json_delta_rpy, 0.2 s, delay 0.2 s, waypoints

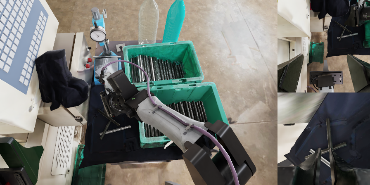R 334 104 82, 28 64 -72, 58 -71 -41, 17. L 155 234 369, 81 -1 -59, -1 -100 0, 87. Camera 107 -10 706, 43 -2 -90, -5 -100 0

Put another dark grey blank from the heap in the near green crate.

{"right": {"position": {"x": -0.8, "y": 3.5, "z": -23.4}, "rotation": {"roll": -3.1, "pitch": 2.0, "yaw": 6.5}}, "left": {"position": {"x": 0.5, "y": -0.1, "z": 0.5}, "rotation": {"roll": 0.0, "pitch": 0.0, "yaw": 0.3}}}
